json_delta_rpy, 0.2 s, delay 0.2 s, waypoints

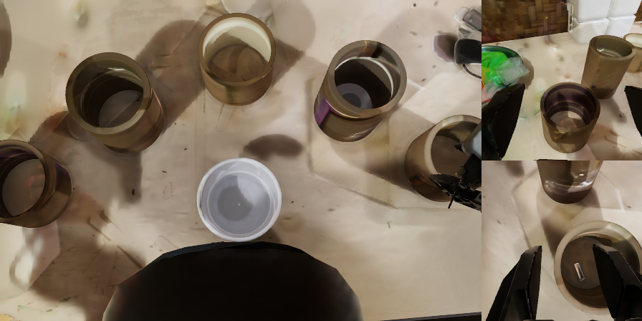R 198 -227 115, 42 43 -80, 69 -72 -3, 39. L 157 283 181, 91 -33 -25, -34 -94 2, 82. Camera 112 6 710, 17 -1 -99, -6 -100 0

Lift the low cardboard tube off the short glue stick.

{"right": {"position": {"x": -3.3, "y": 3.9, "z": -18.8}, "rotation": {"roll": -1.5, "pitch": 0.4, "yaw": 2.0}, "grip": 0.47}}
